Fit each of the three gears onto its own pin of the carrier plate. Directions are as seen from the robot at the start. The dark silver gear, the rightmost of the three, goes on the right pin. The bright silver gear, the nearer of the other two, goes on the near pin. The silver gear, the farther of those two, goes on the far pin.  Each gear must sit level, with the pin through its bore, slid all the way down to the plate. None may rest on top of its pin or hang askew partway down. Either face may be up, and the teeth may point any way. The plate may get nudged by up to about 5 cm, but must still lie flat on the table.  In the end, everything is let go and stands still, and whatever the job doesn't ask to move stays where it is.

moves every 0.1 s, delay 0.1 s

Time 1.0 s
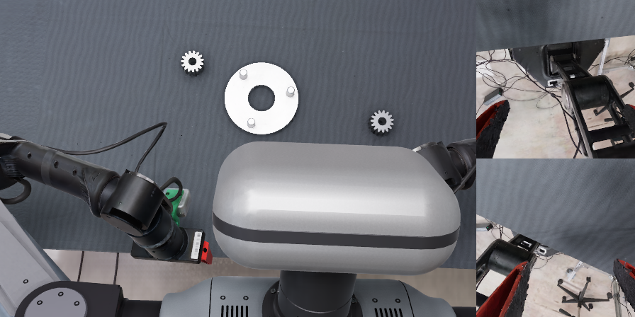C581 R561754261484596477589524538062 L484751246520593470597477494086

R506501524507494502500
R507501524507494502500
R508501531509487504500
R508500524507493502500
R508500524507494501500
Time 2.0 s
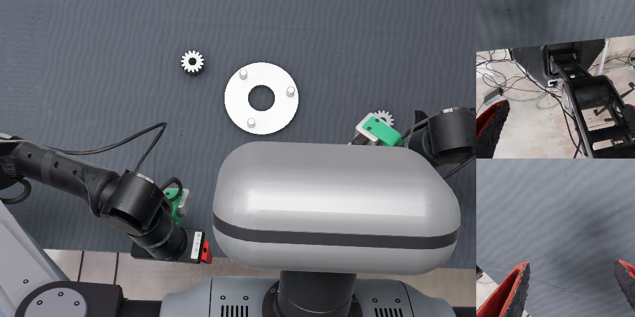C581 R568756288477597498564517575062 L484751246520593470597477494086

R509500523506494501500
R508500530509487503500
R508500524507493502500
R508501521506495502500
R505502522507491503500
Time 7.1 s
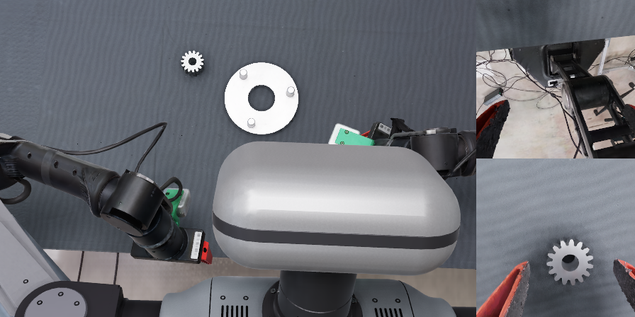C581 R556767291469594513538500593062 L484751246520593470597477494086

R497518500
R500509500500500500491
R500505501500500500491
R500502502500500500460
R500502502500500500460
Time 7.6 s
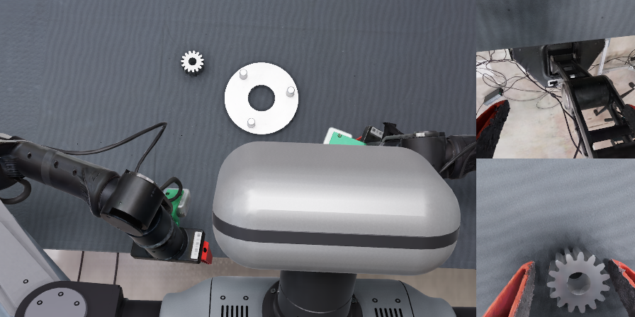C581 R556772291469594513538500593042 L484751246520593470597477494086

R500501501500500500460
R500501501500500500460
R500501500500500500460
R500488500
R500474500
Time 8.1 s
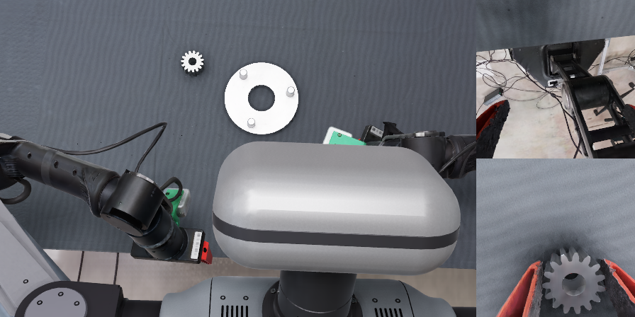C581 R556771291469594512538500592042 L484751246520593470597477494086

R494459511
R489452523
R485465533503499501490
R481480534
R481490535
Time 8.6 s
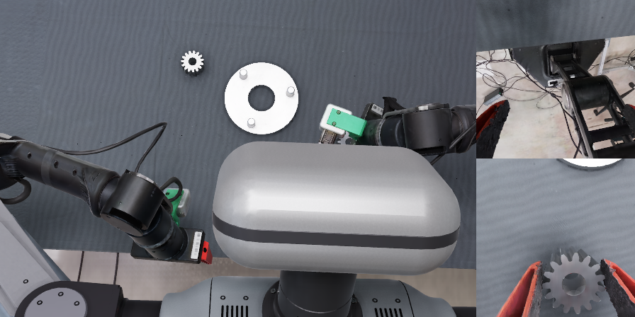C581 R552756300469594512538501593042 L484751246520593470597477494086

R485492524
R484495525
R483498527
R482497530
R484496525
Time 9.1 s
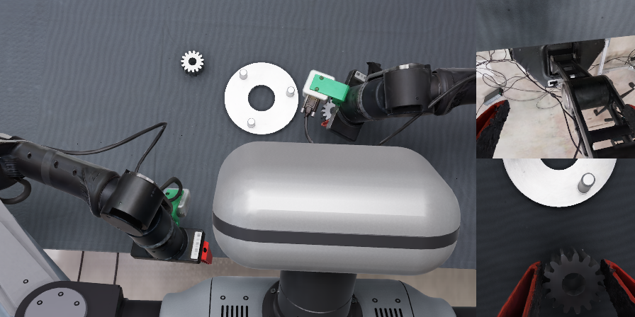C581 R545756313469594512538501592042 L484751246520593470597477494086

R490496514
R492499510
R492502510
R490504510
R491504507
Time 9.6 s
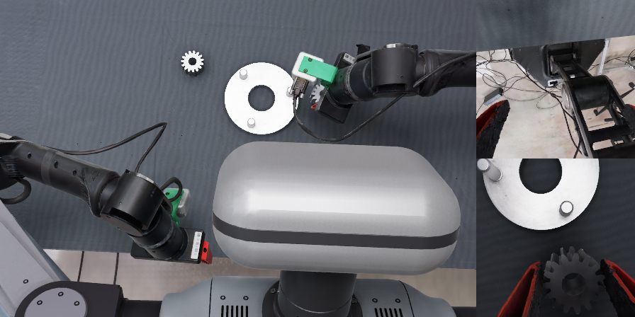C581 R541757318469594513538500593042 L484751246520593470597477494086

R493502506
R494501505
R495501505
R495501505
R495501505
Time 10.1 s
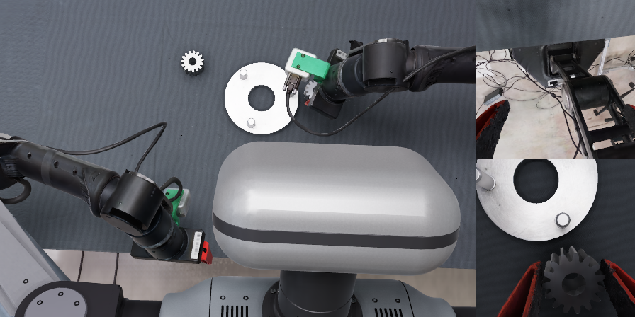C581 R539759320469594512538501593042 L484751246520593470597477494086

R495500505
R496499503
R498498502
R499498501
R499498501
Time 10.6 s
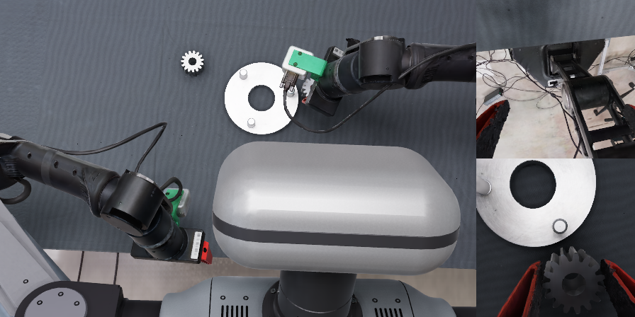C581 R538760321468594512538501593042 L484751246520593470597477494086

R499498502
R500499502
R500498501
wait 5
R492502500
R485503499
R480505499
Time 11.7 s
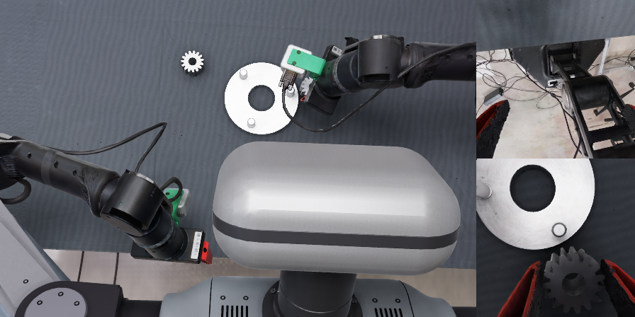C581 R536759322468594513538500593042 L484751246520593470597477494086

R481506498
R485506498
R489505498
R492506499
R496506499
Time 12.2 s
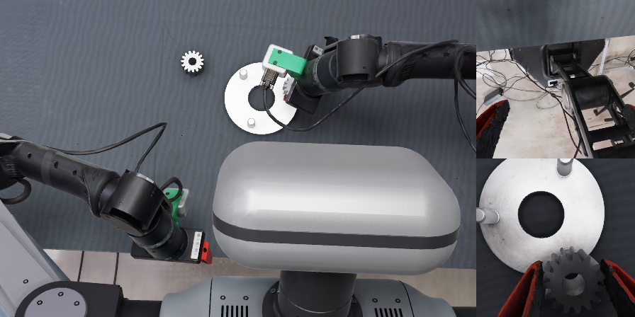C581 R529761323468594513537500593042 L484751246520593470597477494086

R498506498
R499505498
R500505498
R499504498
R499504498
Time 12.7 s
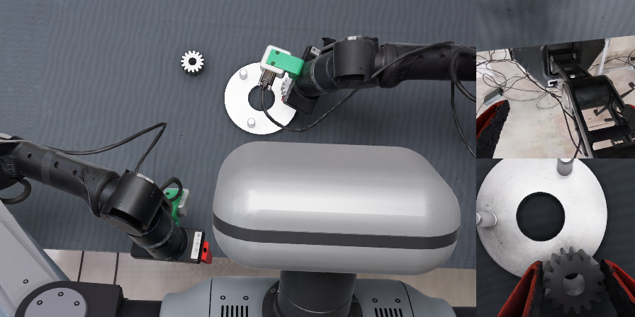C581 R529763322468594513538500593042 L484751246520593470597477494086

R499505499
R499505499
R499506499
R499508499
R499506499
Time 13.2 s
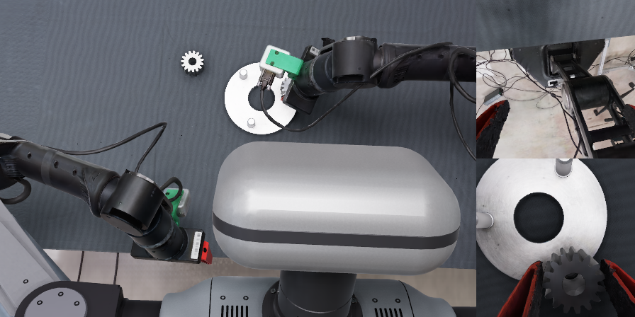C581 R529764323468594513537500593042 L484751246520593470597477494086

R500504499
R500502498
R500502498
R500502498
R500502498
hold
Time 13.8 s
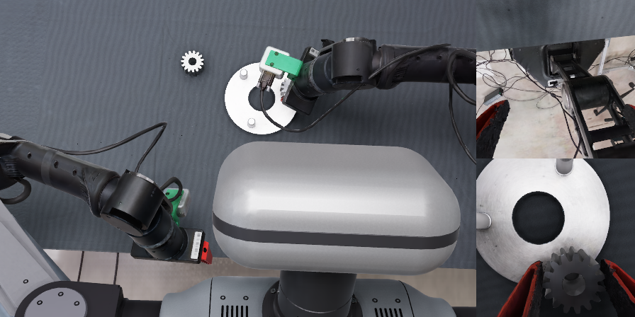C581 R529765323468594513538500593042 L484751246520593470597477494086

hold
hold
R499501499 L495501503502503499476
R500502500 L490502507504507499476
R500503500 L486502508505507499487
R500503501 L487502508505506499500
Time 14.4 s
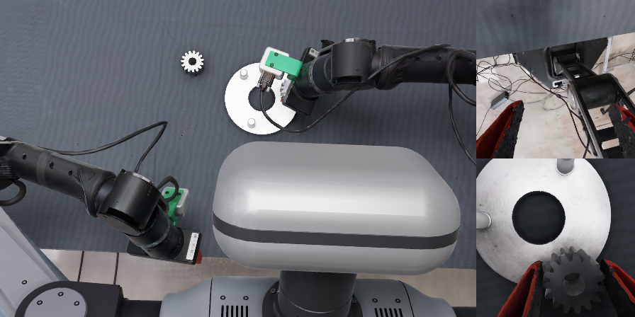C581 R529765323468594513537500593042 L481751247520594471596475484062

R500504501 L486502509505505499500
R500505501 L486502510505506499500
R500505500 L485502510505506499500
R500505500 L486502509505506499500
R499504501 L486502509505506500500
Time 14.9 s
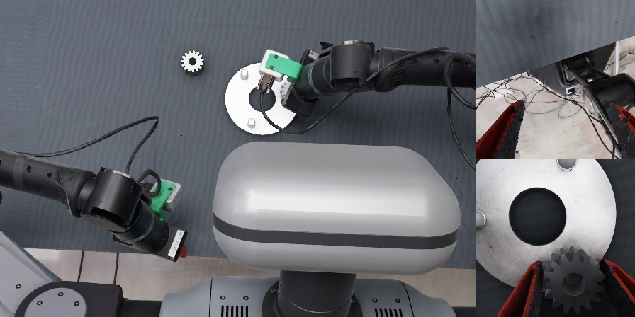C581 R529768322468594512537500593042 L475752251519595477592474470062

R499503501 L486502510506506499500
R499502501 L486502510506506499500
R499502501 L485502509505505500500
R499501501500500500520 L486502509505506499500
R499500501500500500520 L486502510505506499500
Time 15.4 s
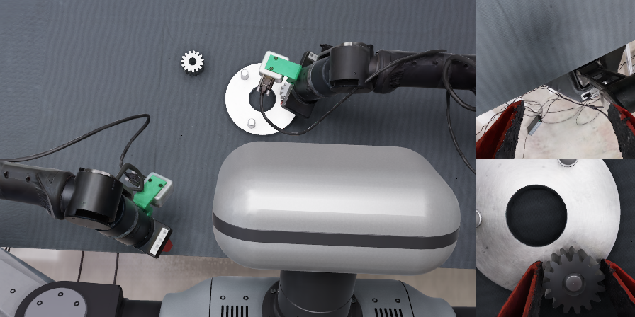C581 R529769322468594512537501593044 L470753255520597483585475455062

R499500501500500500517 L484502509505506499500
L485502509505506499500
R501494502 L485502509505505500500
R501488501 L486502509505505500500
R502484502 L486502508504505499500
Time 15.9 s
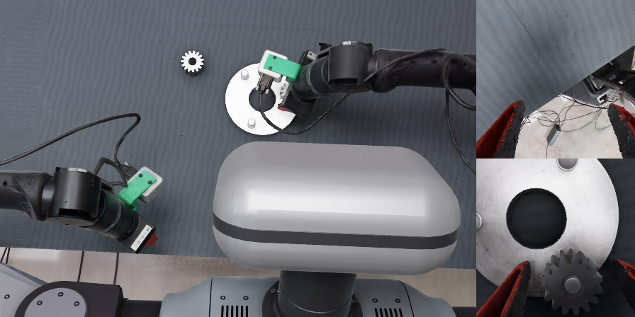C581 R528767323468594513537500593061 L464754260521597489578477442062

R502484500 L486502508504505499500
R503488500 L488502506503503500500
R506489500 L489502506503503500500
R509489499 L489502507504505500500
R511487501 L487502508505505500500
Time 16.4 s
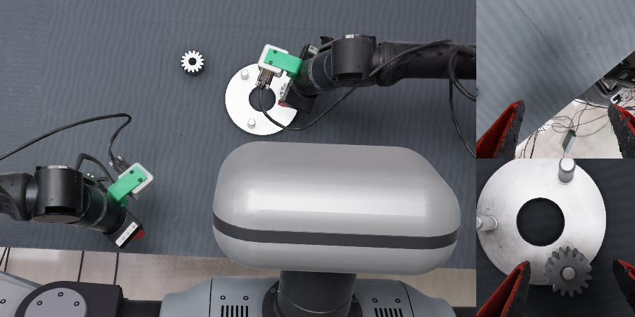C581 R529761323468594513537500593061 L459755263522597493571479433062

R511487501 L487502507504505499500
R510488501 L487502506503504499500
R512490500 L487502506503503500500
R514491500 L488502506504504500500
R516491500 L489502506504504499500
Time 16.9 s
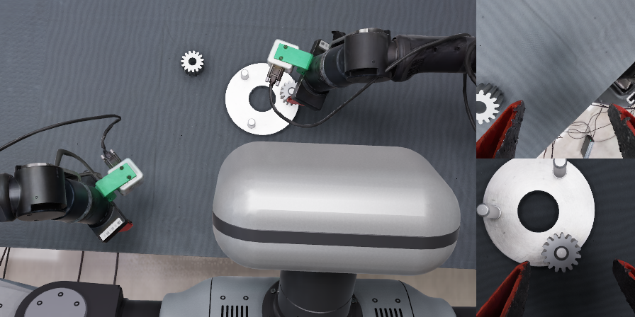C581 R533756323468594513537500593061 L455755267524597498563483424062

R516491500 L488502505503504499500
R516491500 L487502505503504500500
R512494500 L490502503502503500500
R512494501 L491502503502503500500
R514494500 L490503504503504500500
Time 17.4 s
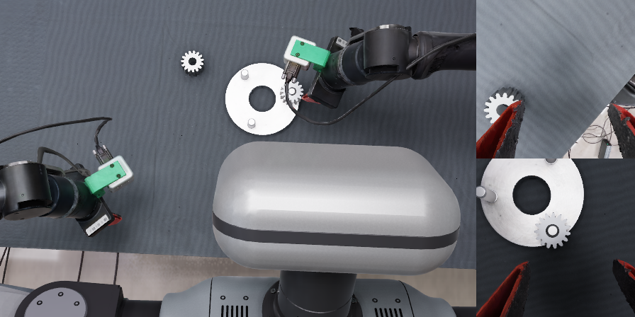C581 R539752323468594513537500593061 L451756270526597502556487418062

R516493500 L489503504503505499500
R516493500 L488503504503505499500
R516493500 L488503504503504500500
R512494500 L491502502
R512495500 L491502503502503499500
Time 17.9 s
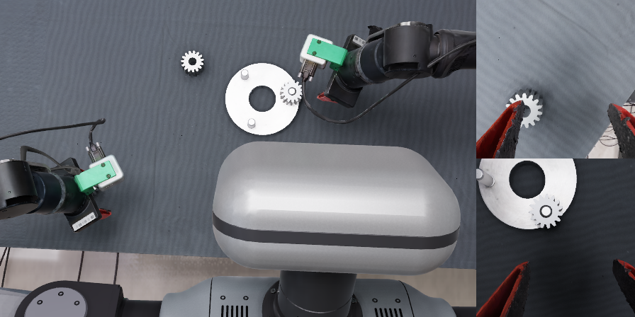C581 R546749323469594513538500593061 L446757273527596506548491413062

R511495499 L491503505503505499500
R512495499 L488504504503504500500
R512495500 L490504503502504499500
R511495499 L491503502502503499500
R510495500 L491503502502502500500
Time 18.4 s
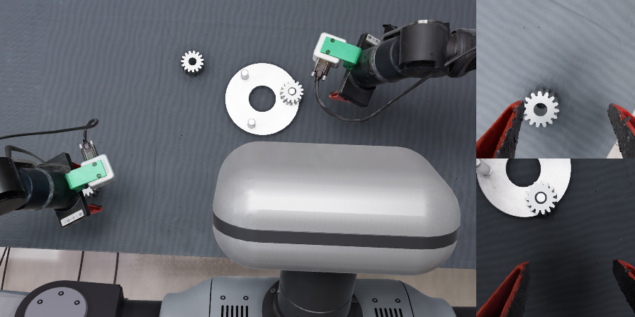C581 R550747323469594513537500593061 L443758276531595509539496408062

R507497499 L494502501
R505497499 L495504501501501500500
R505497499 L496505501501502499500
R505497499 L495506500500502500500
R505498499 L495505500
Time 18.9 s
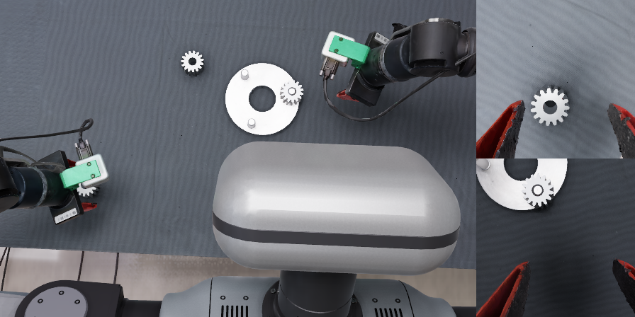C581 R553746323469594513538500593061 L441760277531595510536498407062

R504498499 L497504500501501500500
R504498499 L498504500
R504497499 L497505500500502500500
R504497499 L497505501501502500500
R504498499 L497504501
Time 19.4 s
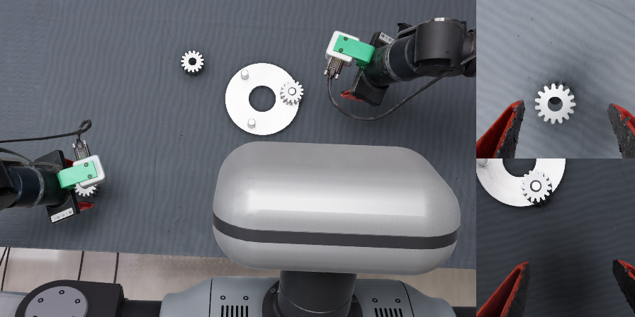C581 R554745323469594513537500593061 L439761278532594510534499406062

R505498499 L498504500500501499500
R504498499 L497505500500502499500
R504498499 L497505500
R504498499 L497505500501501500500
R504498499 L498504500
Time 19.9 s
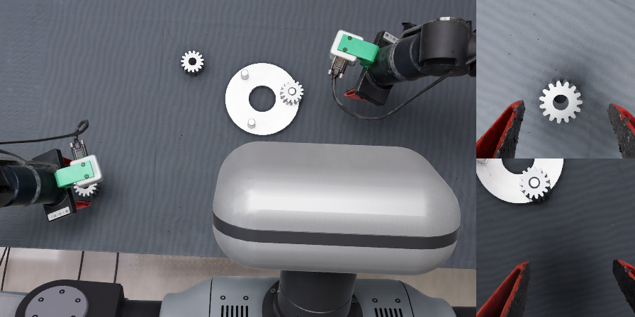C581 R556745323469594513537500593061 L438763278533594511532500405062

R503498499 L499503499
R502498499
R501499499
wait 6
L501506501
L502512503
L504515502
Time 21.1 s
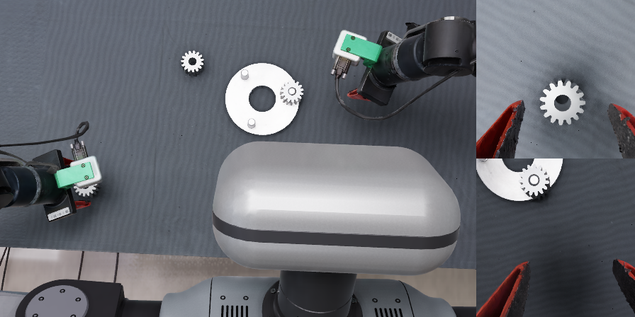C581 R556744322469594513538500593061 L438766279532594511531501405062

L505515502
L504511501
L502511500
L501512500
L501510499499500500491
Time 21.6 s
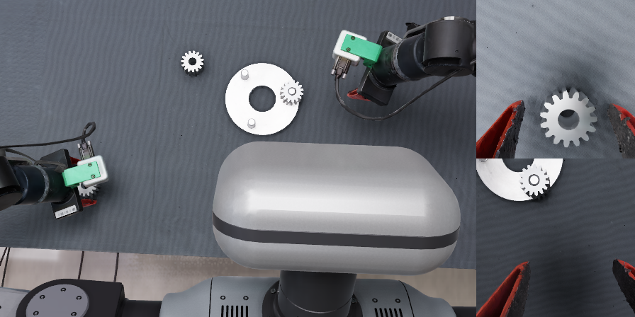C581 R556744322468594513538500593061 L439772280533594511531501405062

L502505498499500500491
L501502499500500500460
L500501499500500500460
L500500500500500500460
L500500500500500499460
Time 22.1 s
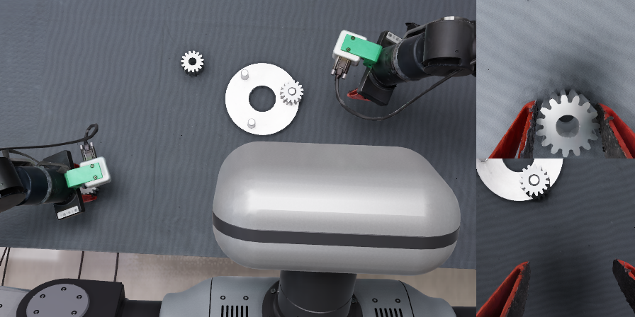C581 R556744322468594513538500593061 L439773279533594511531501405042

L500500500500499500460
L499494500
L500488499
L499484500
L500481503
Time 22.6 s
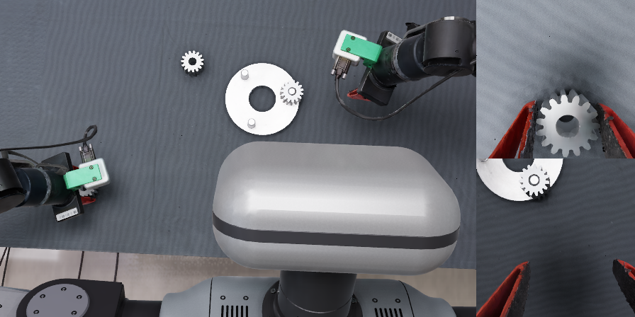C581 R556744322468594513538500593061 L439771278532594510531499405042

L500482504
L503483506
L506483507
L508483507
L509483507
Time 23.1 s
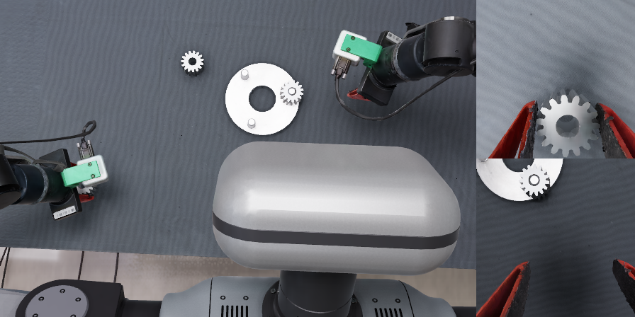C581 R556744322468594513538500593061 L440765279532594510531500405042

L509483507
L509482507
L509482507
L506488506
L509492507
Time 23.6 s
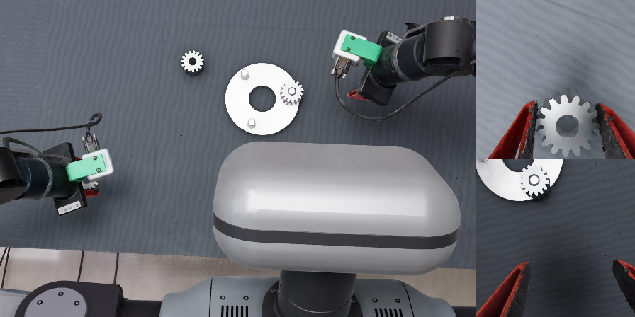C581 R556744322468594513538500593061 L443759281532594510531500405042

L513494508
L518494509
L518494510
L518494509
L518494510
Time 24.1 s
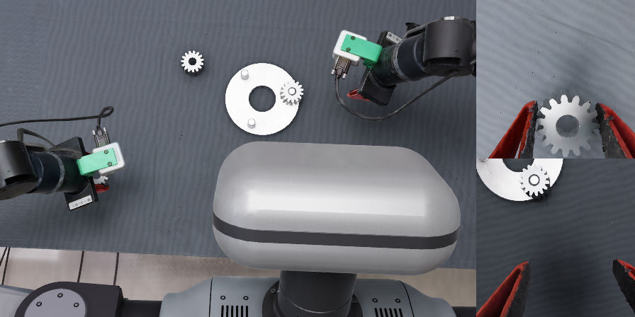C581 R556744322468594513538500593061 L449758283531595510533499405042

L518494509
L518494510
L513494507
L514495507
L515496508
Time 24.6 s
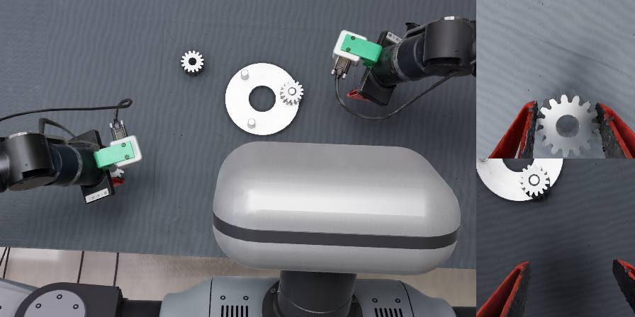C581 R556744322468594513538500593061 L455757285531595510533499405042

L517496509
L519495509
L518495509
L519495509
L518496509
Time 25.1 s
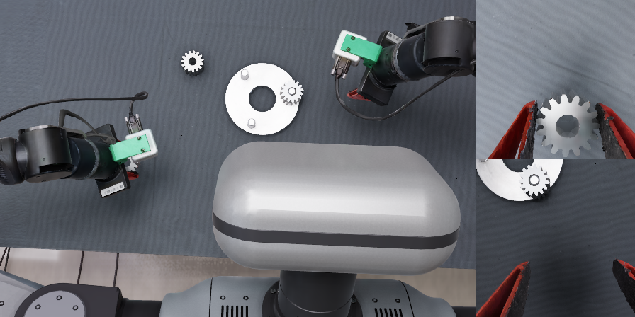C581 R556744322468594513538500593061 L461757288531595510533499405042

L518496509
L513496507
L513496508
L513496509
L517496510
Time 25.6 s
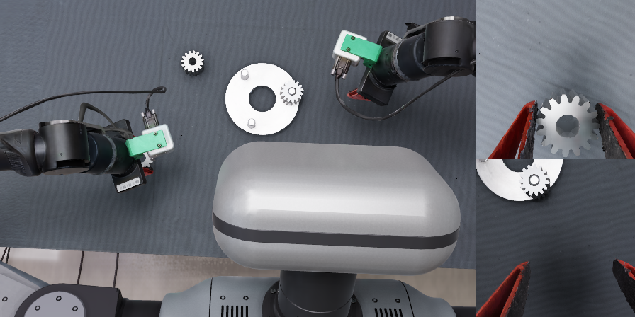C581 R556744322468594513538500593061 L468757290532594510532499405042

L517496510
L517496510
L517496510
L517496510
L517496510
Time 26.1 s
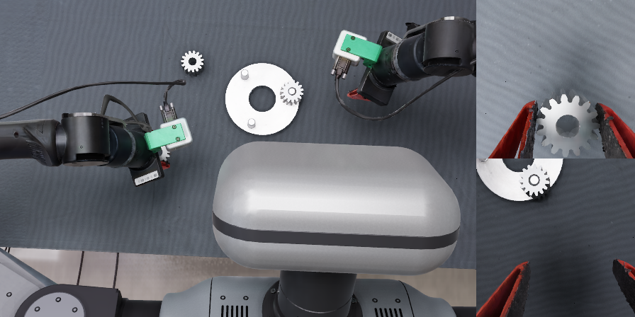C581 R556744322468594513538500593061 L475757293532594510532499405042

L512496508
L512496508
L513496509
L516496510
L517496509
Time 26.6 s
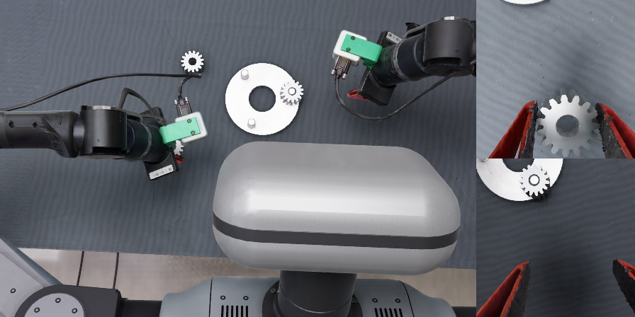C581 R556744322468594513538500593061 L481757295532594510532499405042

L517496509
L517496510
L517495510
L517495509
L512496507
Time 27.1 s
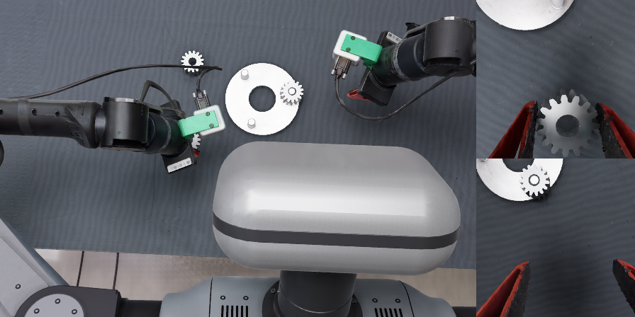C581 R556744322468594513538500593061 L487756298532594510532499405042

L512496507
L513497508
L516497509
L517497508
L517497509
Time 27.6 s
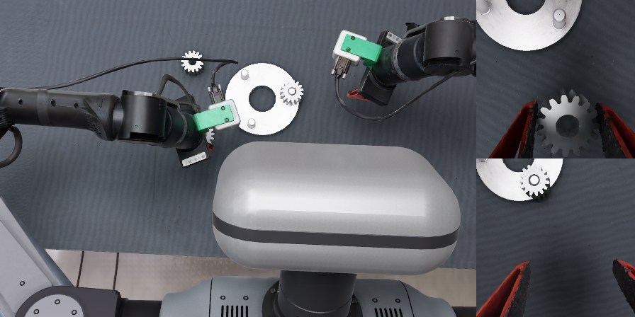C581 R556744322468594513538500593061 L493757300532594510532499405042

L516496508
L515496508
L513496508
L512496507
L508496505
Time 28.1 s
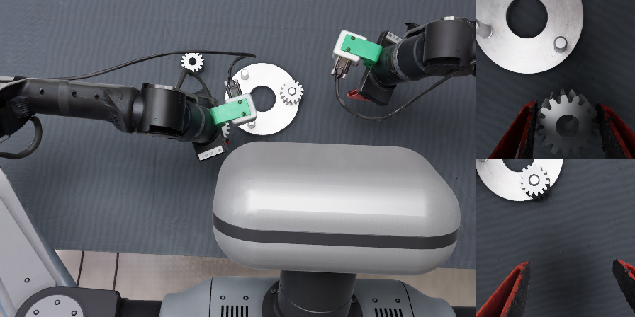C581 R556744322468594513538500593061 L499757303532594510531500405042

L507498505
L507500505
L507501505
L507501503
L507501503
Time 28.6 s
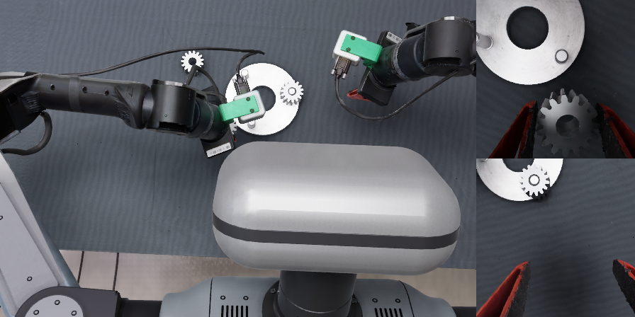C581 R556744322468594513538500593061 L502758304532594510531500405042

L506501502
L506501502
L505501502
L505500503
L505500503
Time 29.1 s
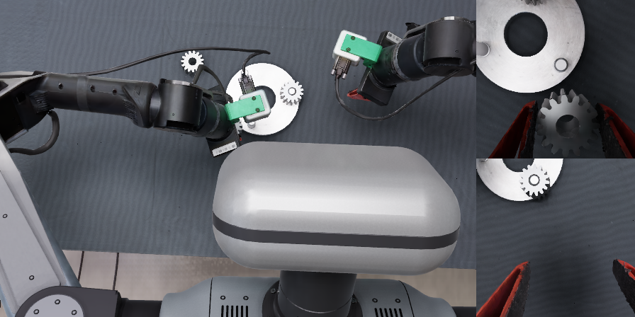C581 R556744322468594513538500593061 L504759305532594510531500405042

L505500502
L505500502
L504501502
L504501503
L505500502
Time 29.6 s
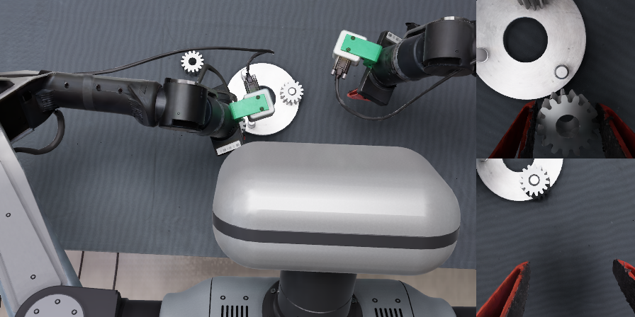C581 R556744322468594513538500593061 L506761305532594510532499405042

L506500502
L505500502
L503499502
L501498502
L501498502
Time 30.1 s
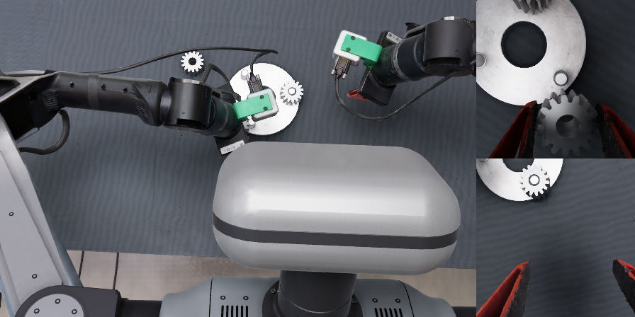C581 R556744322468594513538500593061 L507761306532594510531499405042

L501498502
L501498501
L501498501
L501498502
L500498502
L500498501
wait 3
L504501501
L507502502
L509503501
